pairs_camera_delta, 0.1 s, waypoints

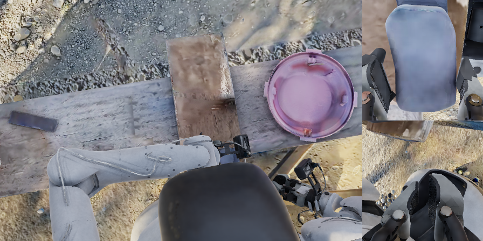R 293 196 1157, -76 -30 58, 65 -35 67, 11. L 109 122 1161, 25 11 96, 19 97 -16, 69. Camera 1247, 0 -16 -99

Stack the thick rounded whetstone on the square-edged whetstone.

R: position x=+0 y=+0 z=+0 rotation rx=+0.0 ry=+0.0 rz=+0.1 grip=-1 | L: position x=+2 y=+2 z=+6 rotation rx=-0.1 ry=+0.2 rz=-0.1 grip=-33
